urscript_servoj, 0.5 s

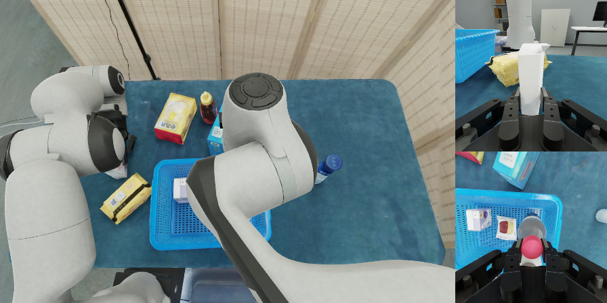R joints 16 -18 18 -144 7 126 -29, 353 -8 255, -2 0 -100, 22 -98 -1, 28. L joints 15 67 5 -67 2 60 142, 408 414 37, -93 -23 -28, -24 97 0, 27. Camera 170 6 843, 36 4 -93, 11 -99 0
servoj([0.2878, -0.3120, 0.3059, -2.5051, 0.1259, 2.1927, -0.5052]) # right
rq_move(172) # right
servoj([0.2679, 1.1612, 0.0946, -1.1768, 0.0315, 1.0502, 2.4719]) # left
rq_move(173) # left

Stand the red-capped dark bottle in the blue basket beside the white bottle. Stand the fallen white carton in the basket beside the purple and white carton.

servoj([0.2872, -0.2809, 0.3138, -2.5325, 0.1227, 2.2605, -0.4961]) # right
rq_move(254) # right
servoj([0.2697, 1.1732, 0.0942, -1.1614, 0.0307, 1.0480, 2.4721]) # left
rq_move(255) # left
